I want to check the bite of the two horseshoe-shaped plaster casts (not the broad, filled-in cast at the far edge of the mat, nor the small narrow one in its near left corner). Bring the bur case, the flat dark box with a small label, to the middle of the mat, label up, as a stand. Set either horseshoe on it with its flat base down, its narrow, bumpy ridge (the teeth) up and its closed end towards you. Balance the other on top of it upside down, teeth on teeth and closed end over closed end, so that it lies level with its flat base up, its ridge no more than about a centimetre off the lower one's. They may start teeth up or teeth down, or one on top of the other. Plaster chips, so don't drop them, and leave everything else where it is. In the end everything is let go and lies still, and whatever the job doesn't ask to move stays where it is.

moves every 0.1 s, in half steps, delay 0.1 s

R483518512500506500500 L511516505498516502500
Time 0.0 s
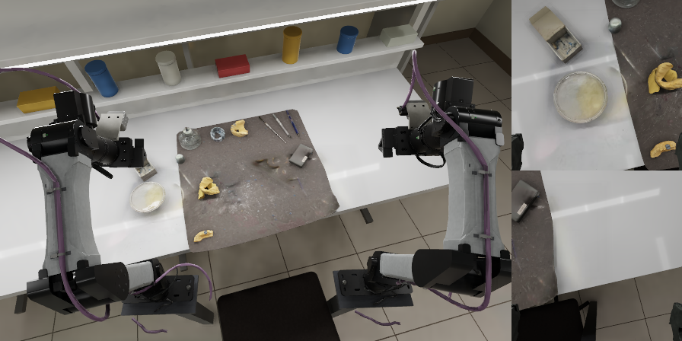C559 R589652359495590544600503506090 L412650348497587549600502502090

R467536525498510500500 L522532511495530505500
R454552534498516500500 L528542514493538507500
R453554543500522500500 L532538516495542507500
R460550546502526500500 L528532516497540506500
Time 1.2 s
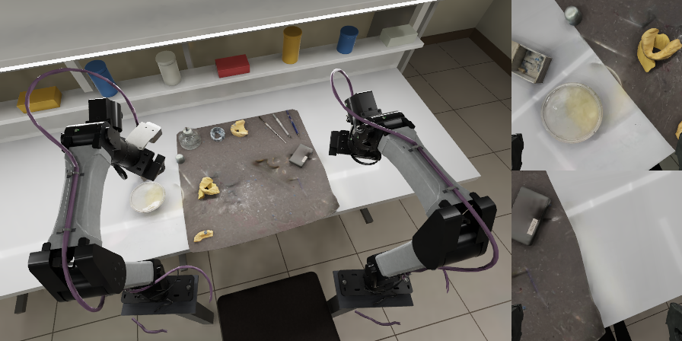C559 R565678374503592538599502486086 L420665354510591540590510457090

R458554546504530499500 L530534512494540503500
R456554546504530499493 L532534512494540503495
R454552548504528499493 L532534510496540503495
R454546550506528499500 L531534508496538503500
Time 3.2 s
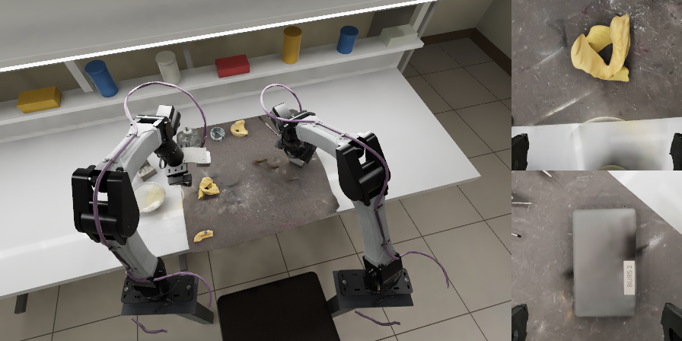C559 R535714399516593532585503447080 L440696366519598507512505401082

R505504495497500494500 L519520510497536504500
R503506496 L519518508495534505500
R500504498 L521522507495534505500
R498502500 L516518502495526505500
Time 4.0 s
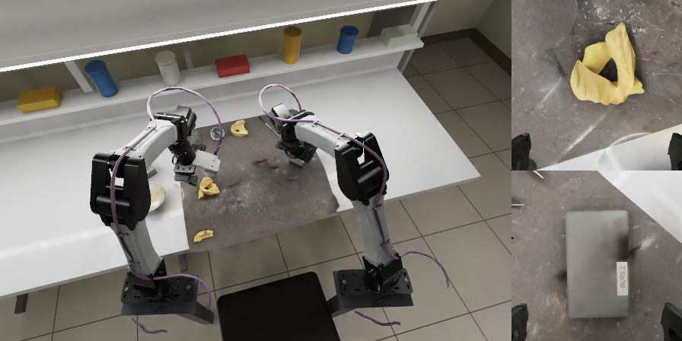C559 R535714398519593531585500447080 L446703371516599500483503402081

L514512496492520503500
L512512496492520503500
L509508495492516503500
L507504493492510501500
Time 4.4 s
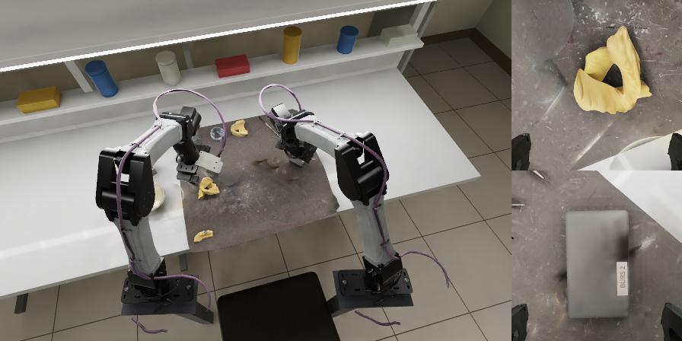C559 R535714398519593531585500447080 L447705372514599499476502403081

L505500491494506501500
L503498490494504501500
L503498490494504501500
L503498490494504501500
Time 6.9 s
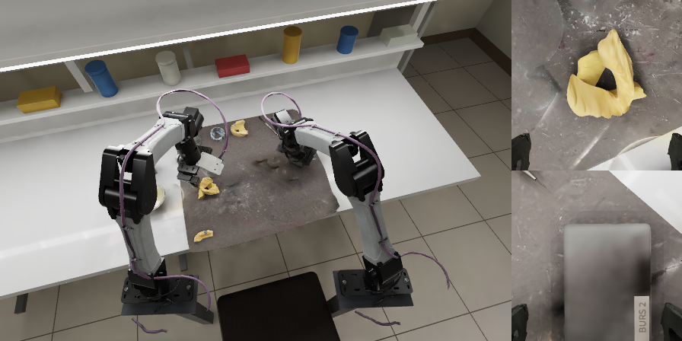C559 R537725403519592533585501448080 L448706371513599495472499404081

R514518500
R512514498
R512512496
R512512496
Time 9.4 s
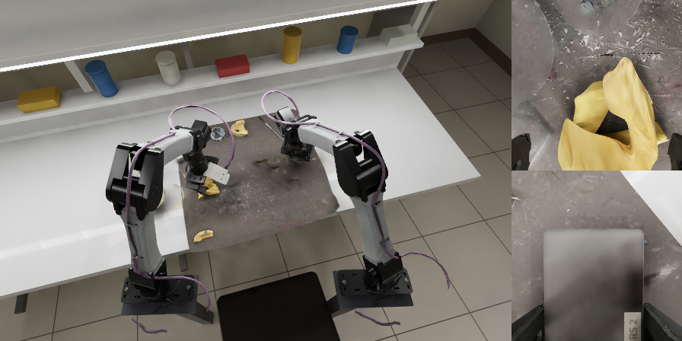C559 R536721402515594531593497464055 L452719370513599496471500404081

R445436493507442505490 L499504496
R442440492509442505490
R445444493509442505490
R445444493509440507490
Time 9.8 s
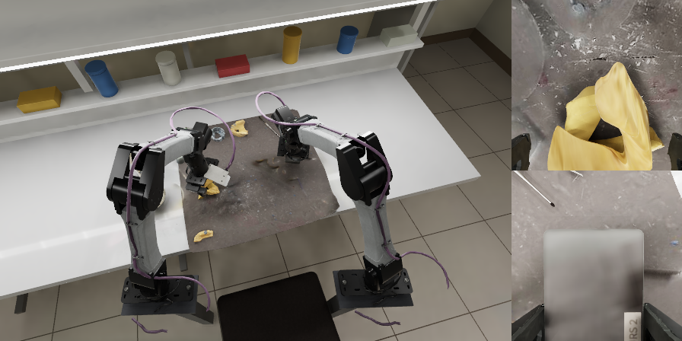C559 R529718400505595532600498493055 L452720369513599495471499404081

R449446497509440507490
R453446496509440509490
R451448494509440509490
R451450494509440509490
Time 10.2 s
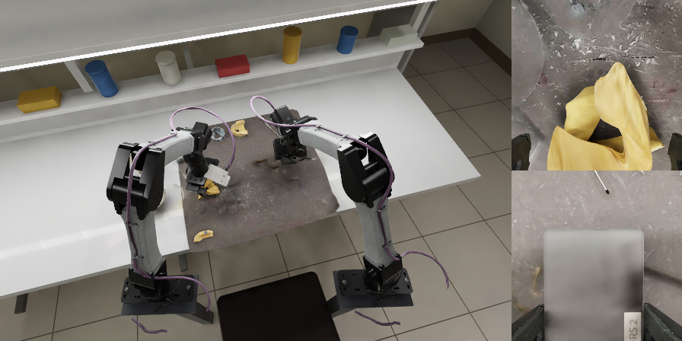C559 R523717398495595530598499520055 L452720369513599495471499404081

R449450495511440509490
R447450493511440511490
R446450491511438511490
R444450491510438511490
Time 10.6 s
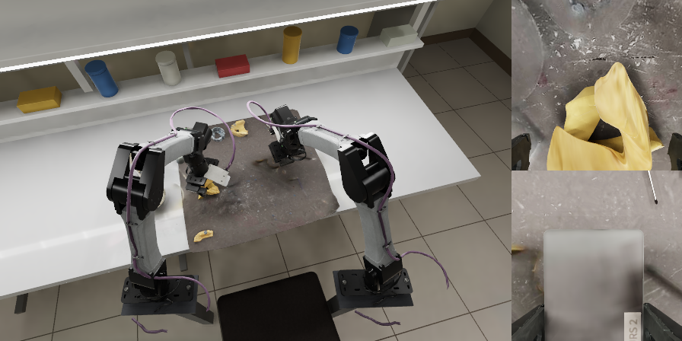C559 R519717397487595527591500542055 L452720369513599495471499404081

R444450489510438511490
R442450492510438511490
R441454494510438511490
R442460492507438509490
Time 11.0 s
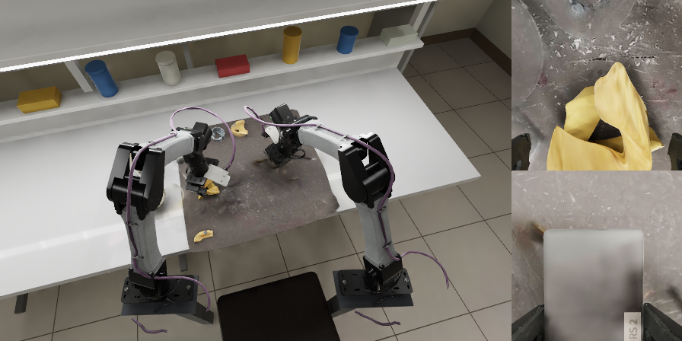C559 R513715396479595523576502565055 L452720369513599495471499404081

R446474487505438507490
R449486483501438506490
R451494478499438506490
R448494477499438506490
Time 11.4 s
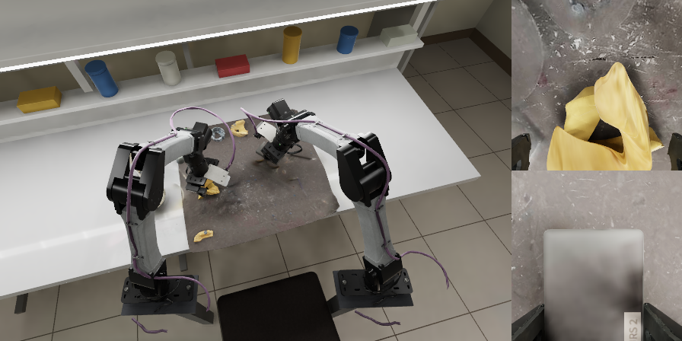C559 R507713396471594518556501583055 L452720369513599495471499404081

R444494473499438506490
R438494472499438506490
R439500470499438506490
R443502469497438506490
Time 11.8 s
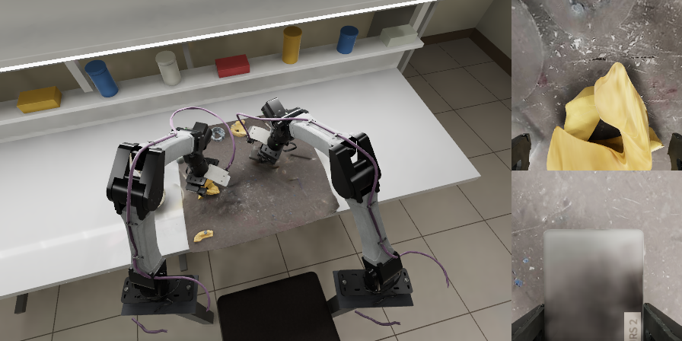C559 R500715394468594509531502595055 L452720369513599495471499404081

R453506468497438506490
R458506469497438506490
R461510467497444506490
R461514467495448507490
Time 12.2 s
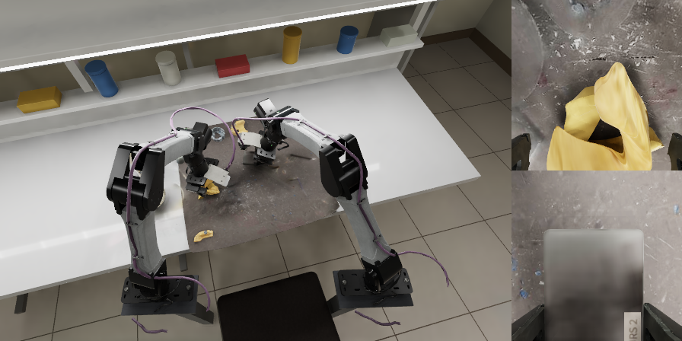C559 R494718393466594500504501600055 L452720369513599495471499404081

R469508468495462507490
R478510473493476507490
R485508476495486507490
R485508482495492507490
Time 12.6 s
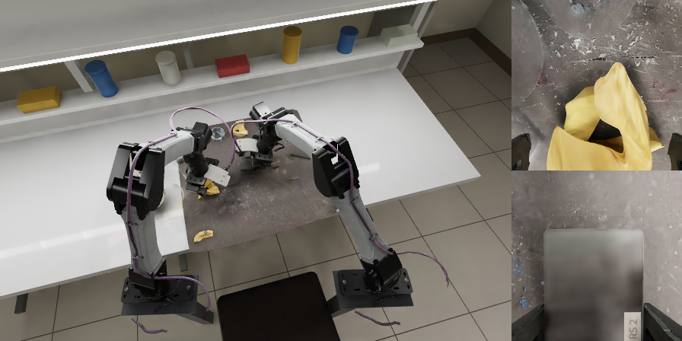C559 R491722391467594494487502599055 L452720369513599495471499404081

R485512482495494507490
R485514482495494507490
R485516482495496507490
R484514484495496507490
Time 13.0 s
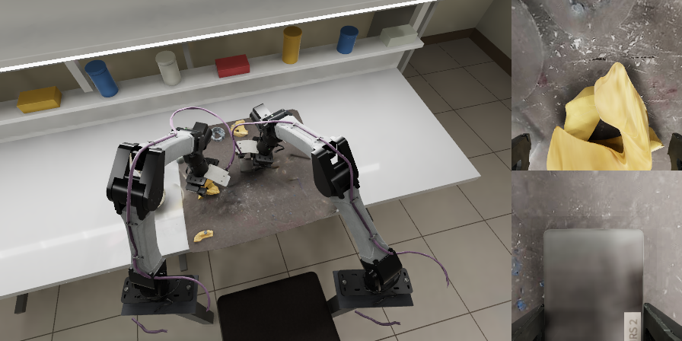C559 R491724390467594494487502599055 L452720369513599495471499404081

R484514486495496507490
R484510486495496507490
R484504484495496507490
R486500484495496507490
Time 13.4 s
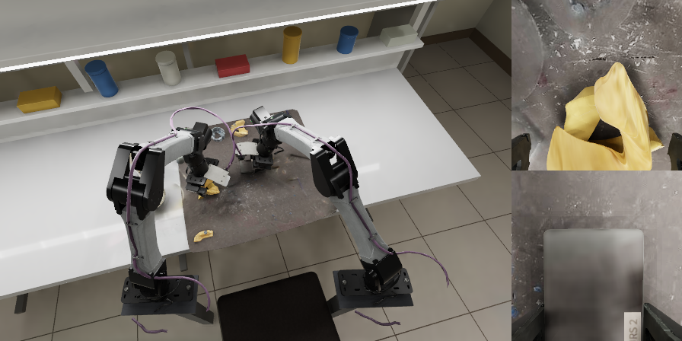C559 R491727390467594494486502599055 L452720369513599495471499404081

R486498484495496507490
R487498481495496507490
R487498481493496507490
R490498483495496505490
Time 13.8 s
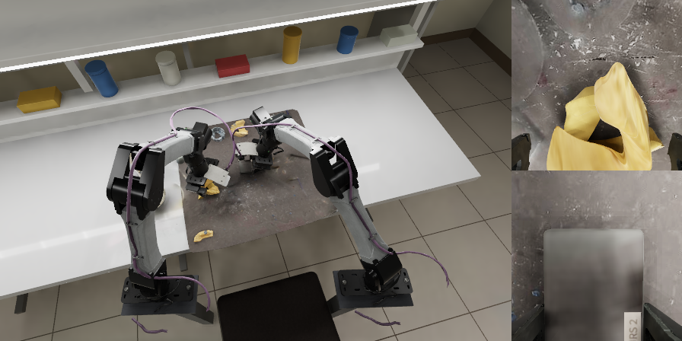C559 R490727390465594494486501599055 L452720369513599495471499404081

R496496486
R499496490
R501496494
R501496494
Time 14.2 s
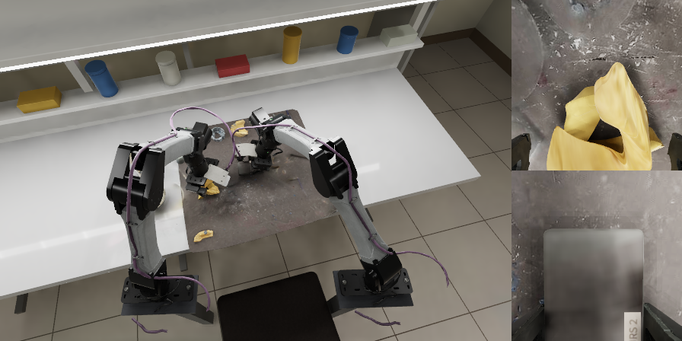C559 R489727389464593492485502599055 L452720369513599495471499404081

R501496494
R501496494
R501498496
R501498496
R501498496
R501498496
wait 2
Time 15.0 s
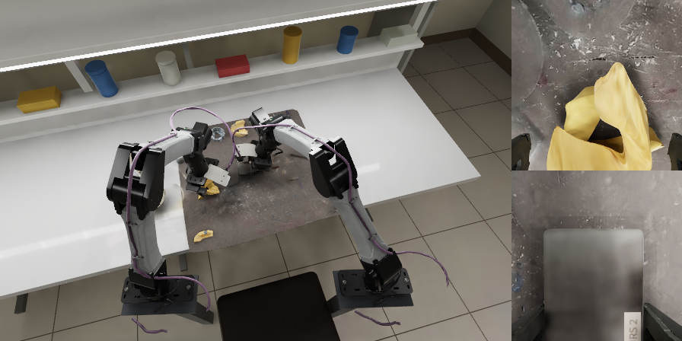C559 R489727389464593491484503599055 L452720369513599495471499404081

hold
hold
hold
hold
R501498504500502500523 L500500500500502500462
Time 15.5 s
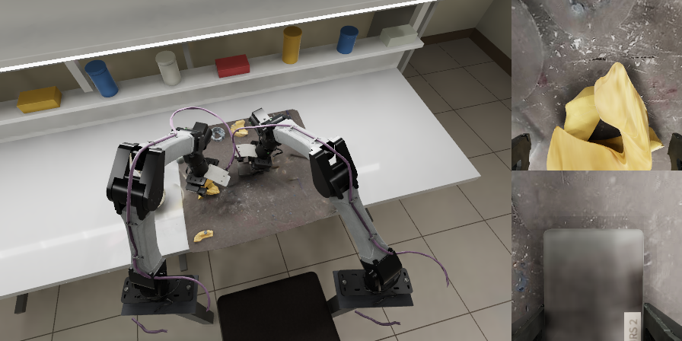C559 R489727388464593491484503599055 L452720369513599495471499404081

R501498504500500500523 L500500500500502500462
R501498504502500500517 L500500500500502500480
R495496511 L500500502500502500487
R494496515506502503500 L500500502500502500487
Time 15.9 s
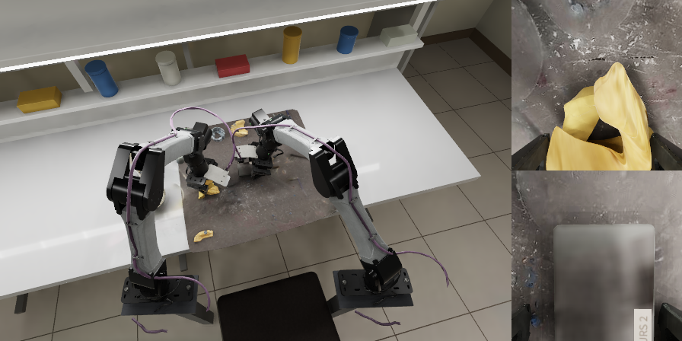C559 R490727387465593489484506599076 L452720369513599495471499404057

R494496513504500503500 L500500502500500500487
R496496513
R497496510
R508470511
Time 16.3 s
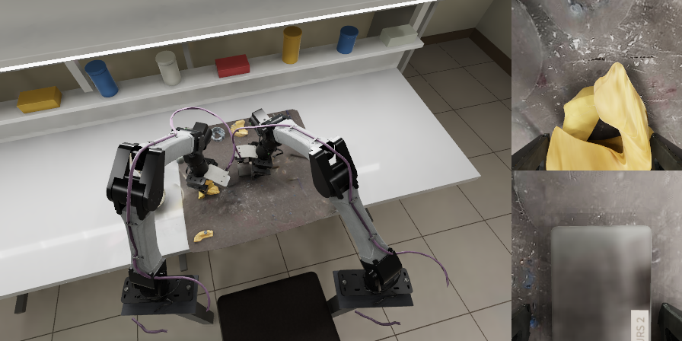C559 R490727387465593489484505599076 L452720369513599495471499404057

R520446512
R548418496 L502472502
R572394478 L504446501
R590398466 L511438507502492498490
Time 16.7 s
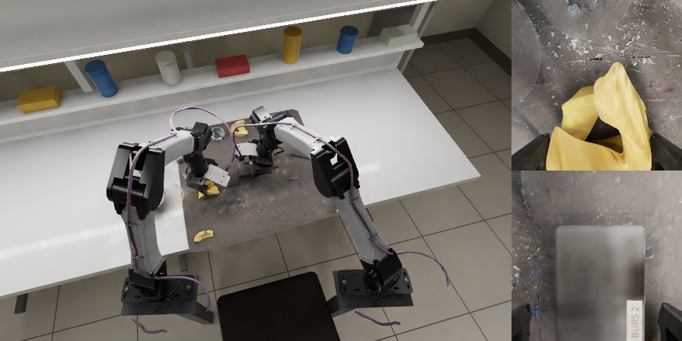C559 R492723387465593490484505599076 L452719369513599494471498404057

R589420460 L515440508504482497490
R584452452 L521450505502474498490
R556482464 L516468500500478498490
R554488469 L521472503500474498490
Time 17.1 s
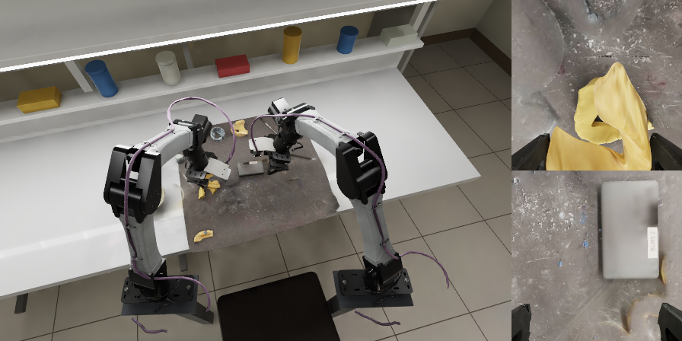C559 R506710380465593490485505599076 L453712370514599496478499403057

R560484468 L525470507501470496490
R577478456 L532466512503464496490
R559474472504498503500 L528470512505472495490
R553470475507498505500 L528470514505468495490
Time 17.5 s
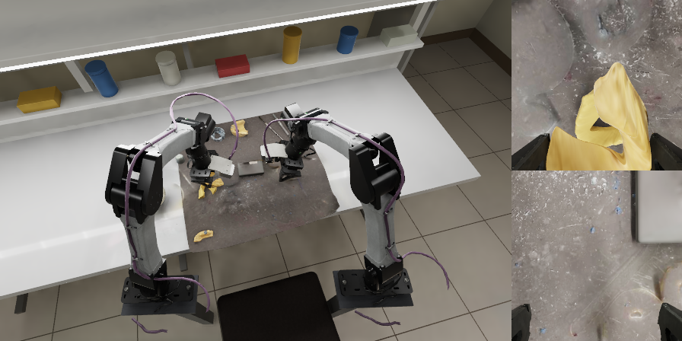C559 R516708373465593489486506599076 L456710370514599497490498400057

R557472470504496503500 L530472516505462495490
R556480464 L528472516505464495490
R540482479 L533474518505458495490
R519490487 L535474520505452495490
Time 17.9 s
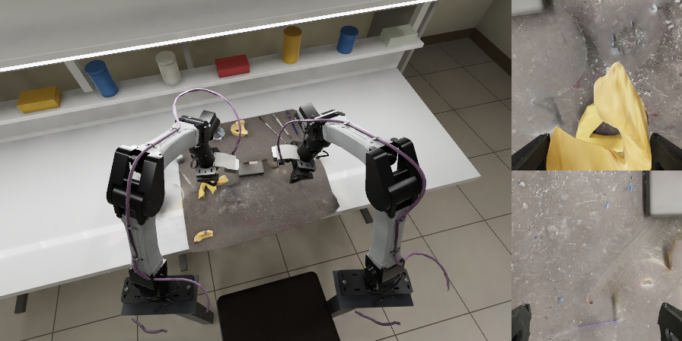C559 R523704371464593493485502599076 L459708370515599499505498400057

R508498487 L541474523507446495490
R510502487 L544474526509442495490
R510502487 L542476529509440495490
R508502487 L539476533511440494490
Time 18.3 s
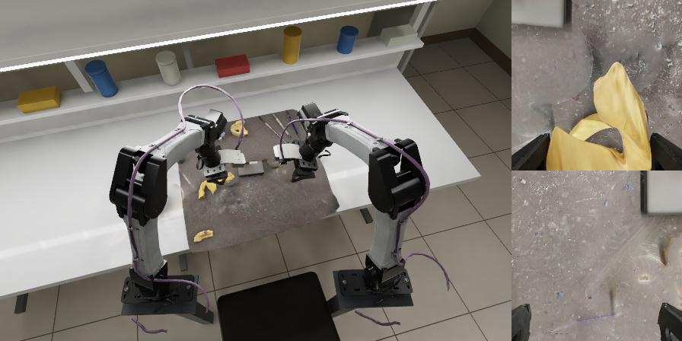C559 R523704371464593493484502599076 L464707370515599501526497403057

R509500489 L539476537513438494490
R507498493 L539478539514438496490
R505496495 L539476539514442496490
R502496498 L538476539512448496490
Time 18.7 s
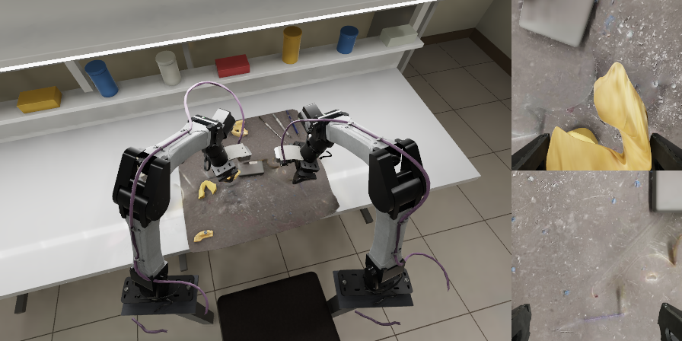C559 R524704369464593490484504599076 L470704371515599507553498415057

L531480538512456496490
L523490533510466499490
L518498528506470501490
L518500526506472501490
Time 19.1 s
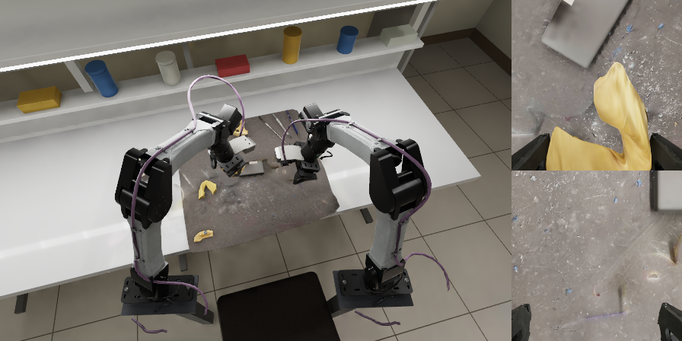C559 R524704369464593490484504599076 L474701373516598512565499424057

L518500526506470501490
L519500524506470501490
L517502524506474501490
L511504523504480501490
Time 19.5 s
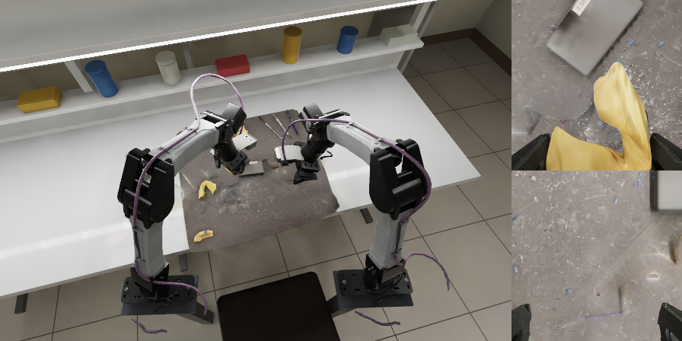C559 R524704369464593490484504599076 L477700374515598515574499433057

L505506520504486501490
L502506518504492503490
L502506518504494503490
L502506518504494503490
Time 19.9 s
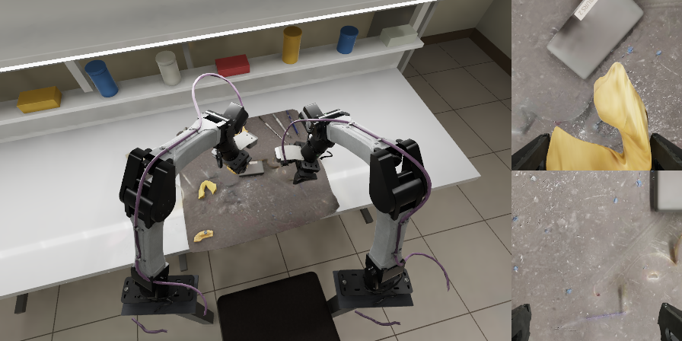C559 R524704369464593490484504599076 L477700374514598515577499436057

L504506516504496501490
L504504512
L503500510
L503498506
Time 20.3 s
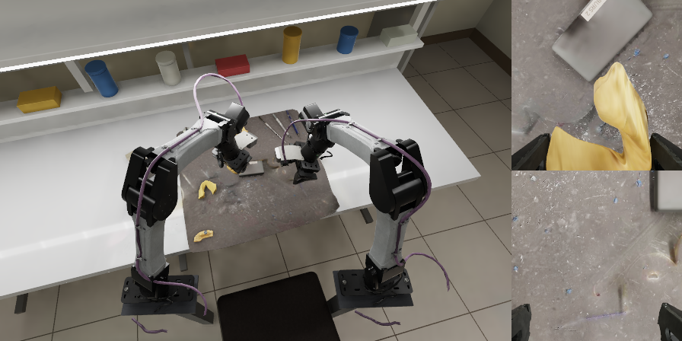C559 R524704369464593490484504599076 L477701375512598515578500438057

L503498506
L503500504
hold
hold
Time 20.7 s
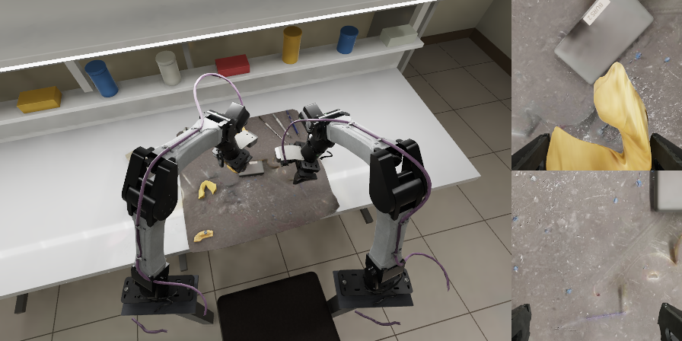C559 R524704369464593490484504599076 L477700376513598517578501438057

hold
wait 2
L511516511
L521532523
L535550538
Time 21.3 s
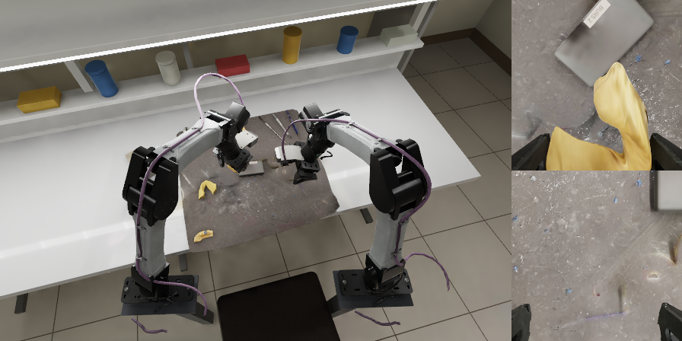C559 R524704369464593490484504599076 L478702377513598517578501437057

L540556543500500502490
L536544540
L529536535
L522528527
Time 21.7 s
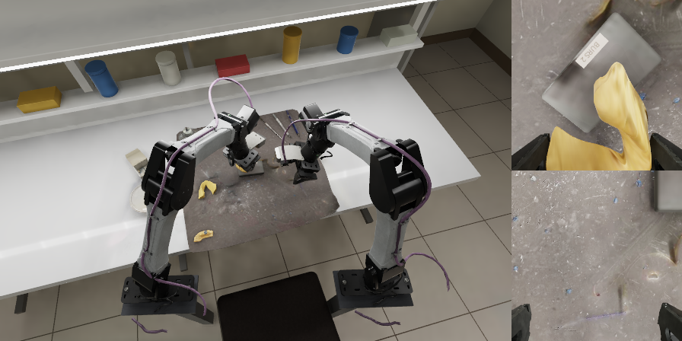C559 R524704369464593490484504599076 L484711383512598515577501437057

L518526526
L515524520
L508522513
L503520506
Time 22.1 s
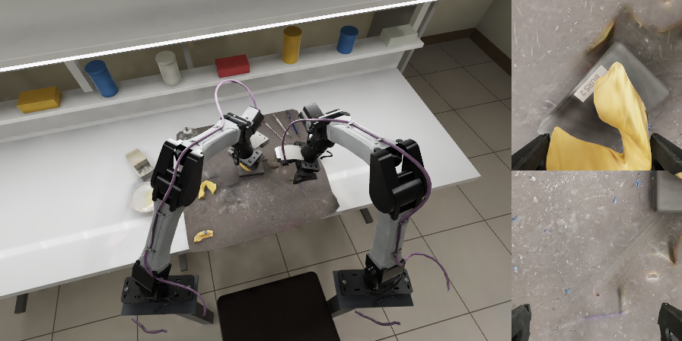C559 R524704369464593491484504599076 L487716386512598516577501437057

L501518504
L500518502
L498524498
L495528495
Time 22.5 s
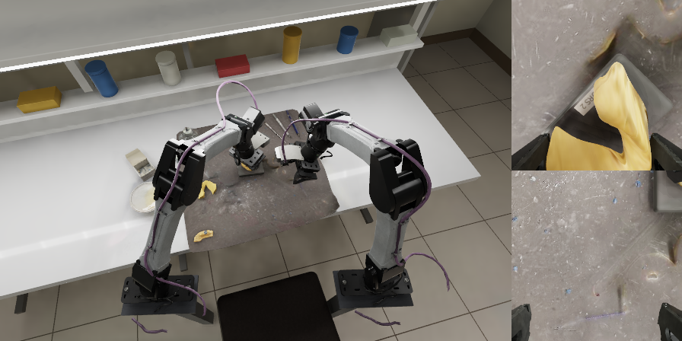C559 R524704369464593491484504599076 L488717388513598517578501437057

L495528493
L492526489495498505490
L492522489495498505490
L492518489495498505490
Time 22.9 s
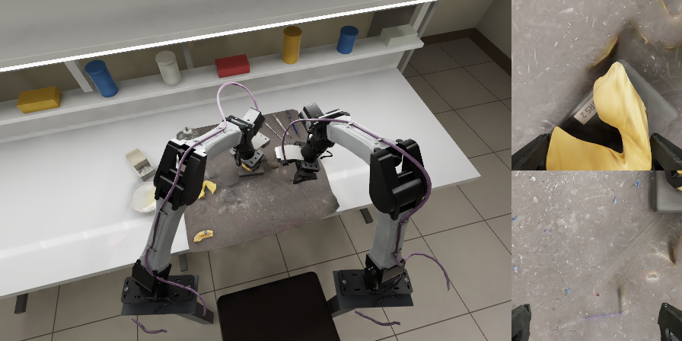C559 R524704369464593491484504599076 L488719388513598518578501437057

L495512491
L495510491
L495508491
L495506493
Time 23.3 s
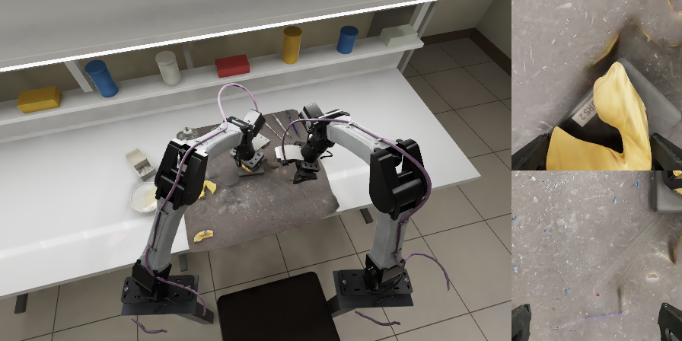C559 R524704369464593491484504599076 L488720388512598517578501437057

L495506495
L495506495
L495506495
L495506495
L497506494
L497504496
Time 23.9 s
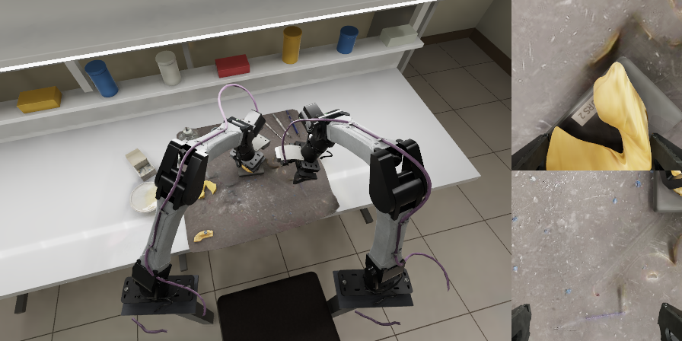C559 R524704369464593491484504599076 L488720388512598517578502438057

hold
hold
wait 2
L500500500500500500522
L500500500500500500522
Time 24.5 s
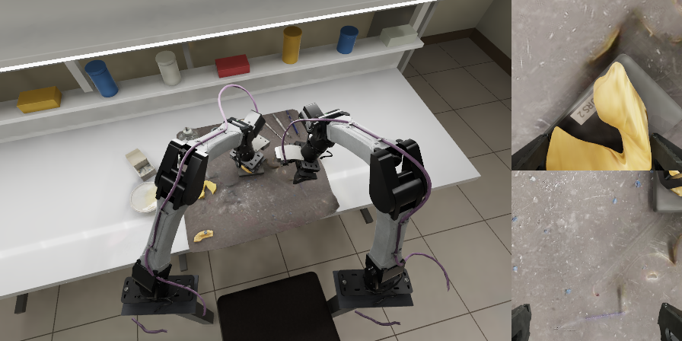C559 R524704369464593491484504599076 L488721387511598517578502438059

L500500500500500500517
hold
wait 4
L495472495
L490442489
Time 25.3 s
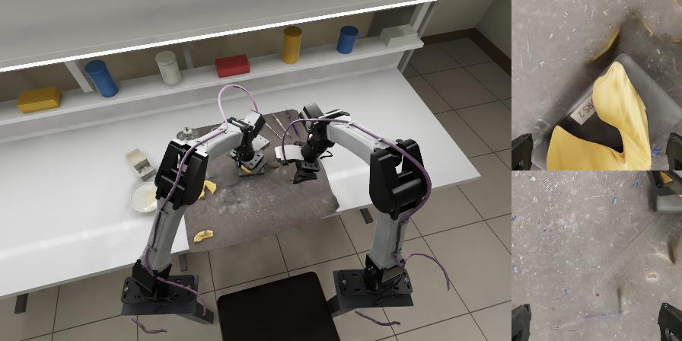C559 R524704369464593491484504599076 L487721387511598516578502438078

L482428484502490500500
L478412485508478497500
L474410487514462496500
L470420488516452498500
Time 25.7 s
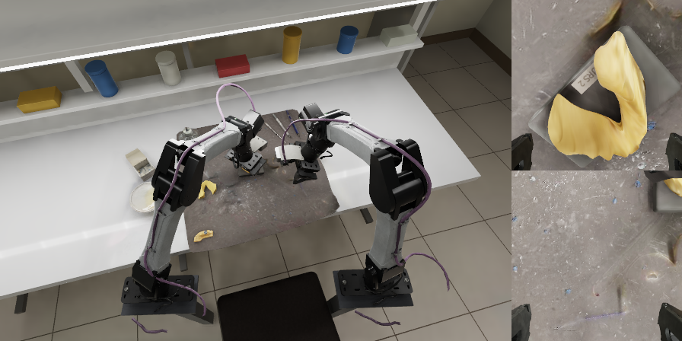C559 R524704369464593491484504599076 L484715383508598515583502444078

L466440486516446498500
L464452485516444500500
L466456486518444498500
L471452494522442497500
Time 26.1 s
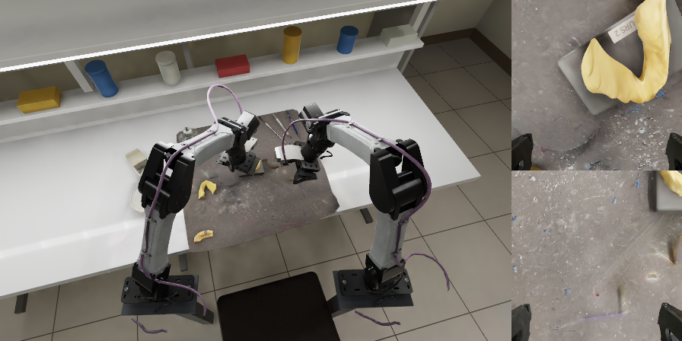C559 R524704369464593491484504599076 L479712378501598518593505463078

L474454499524442497500
L476456503524442497500
L476460501524442497505
L473462497522440497505
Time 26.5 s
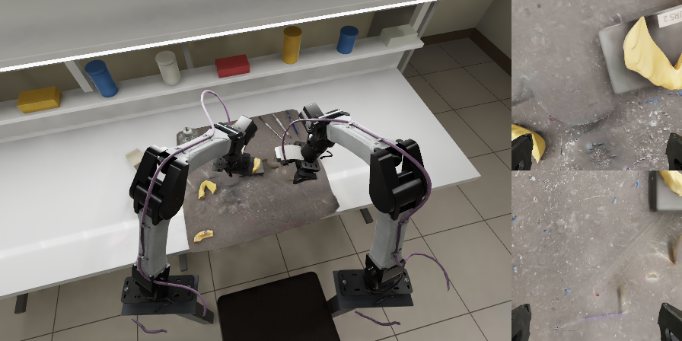C559 R524704369464593491484504599076 L474710374494597522599509490079

L471464496522440499500
L469464496524440499500
L467466494522440499500
L467466492522440499500
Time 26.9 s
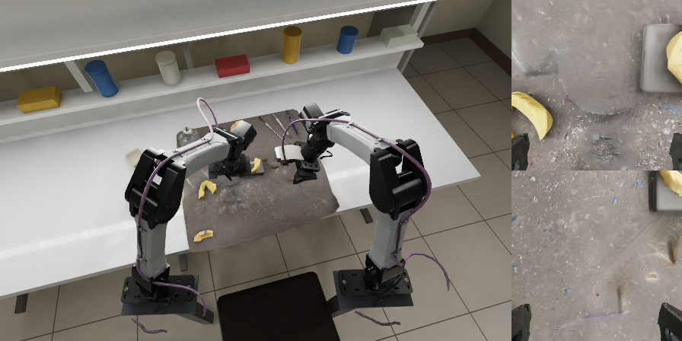C559 R524704369464593491484504599076 L470710370484596524597511521083

L467466492522442499505
L466470488520442501505
L464472485520442501505
L464474485518440502500
